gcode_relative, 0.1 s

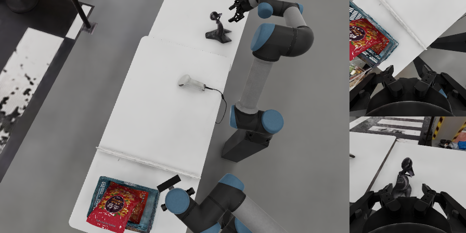R 366 -872 124, 62 16 -77, 22 -97 -3, 85. L 328 248 311, -2 -1 -100, -67 -74 2, 85. Camera 346 234 1425, 10 -28 -96, -95 -32 0

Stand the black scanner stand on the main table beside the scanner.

T1 G91 G1 X0.7 Y2.9 Z-6.8
